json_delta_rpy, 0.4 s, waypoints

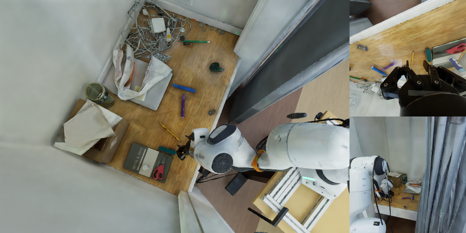R 527 332 85, 43 1 -90, -3 100 0, 52. Camera 498 421 1102, 13 -14 -98, -73 -68 0

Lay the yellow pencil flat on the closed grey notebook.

{"arm": {"position": {"x": 35.5, "y": 1.3, "z": -70.1}, "rotation": {"roll": 0.0, "pitch": -0.1, "yaw": -0.5}, "grip": 0.45}}
